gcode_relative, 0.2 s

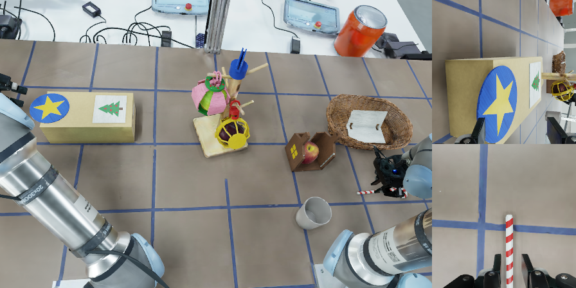R 353 -516 51, 0 0 -100, 100 7 0, 25. L 621 626 153, 2 -88 -47, 2 -47 88, 66. Camera 1 199 954, 49 -16 -86, -8 -99 14

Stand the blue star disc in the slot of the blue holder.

T1 G91 G1 X0.0 Y0.0 Z0.0 A0.0 B0.0 C0.0 S25.6
T2 G91 G1 X0.0 Y3.5 Z-2.8 A-2.2 B0.2 C-0.3 S66.0
